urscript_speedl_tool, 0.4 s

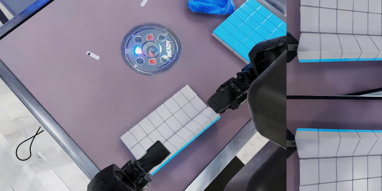R 248 929 291, -23 95 -19, -62 0 78, 0. L -3 928 85, 23 95 20, 64 0 -77, 0. Camera 972, 0 94 34, 100 0 0

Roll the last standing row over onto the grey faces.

speedl(in_tool([-0.001, -0.003, 0.009, -0.69, 0.01, -0.21]), a=5) # right
rq_move(255) # right
speedl(in_tool([-0.001, 0.004, 0.010, 0.69, 0.00, 0.20]), a=5) # left
rq_move(255) # left
